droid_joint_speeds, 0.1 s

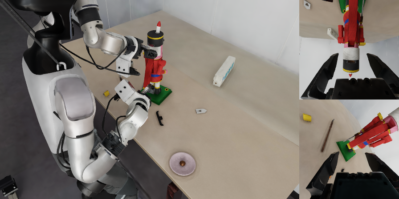R joints 4 -16 2 -37 -28 -3 52, 249 -41 95, 62 71 -35, 66 -22 71, 69. L joints -150 20 -112 -32 -5 51 -71, 292 8 224, 79 25 -56, -31 95 -1, 72. Camera -66 -547 624, 40 61 -69, 83 -56 0

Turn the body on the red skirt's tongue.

[0.00, 0.00, 0.00, 0.00, 0.00, 0.00, 0.00, 0.14, 0.03, -0.24, -0.18, 0.07, 0.12, 0.13, 0.04, 0.10]
